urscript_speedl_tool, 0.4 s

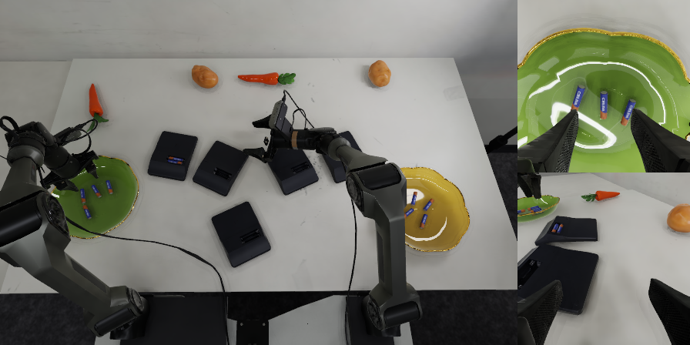R -16 801 470, -90 36 24, 27 2 96, 93. L -484 793 327, 1 100 -3, 78 0 62, 54. Camera 857, 0 91 41, 100 0 0

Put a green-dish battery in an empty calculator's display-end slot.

speedl(in_tool([-0.008, 0.001, 0.008, 0.00, 0.00, 0.00]), a=5) # right
rq_move(16) # right
speedl(in_tool([0.000, 0.000, 0.007, 0.01, 0.02, 0.00]), a=5) # left
rq_move(133) # left
